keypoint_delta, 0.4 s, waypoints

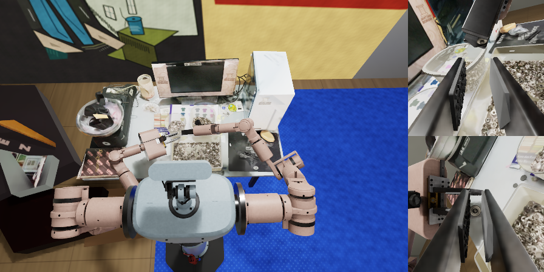R -91 1082 629, -90 41 13, 42 77 49, 9. L -136 1104 617, 86 22 47, 40 29 -87, 21. Camera 1278, 1 87 49, 100 -1 0

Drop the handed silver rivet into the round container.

R497497499500497508492484498 L506502499498491510499495502
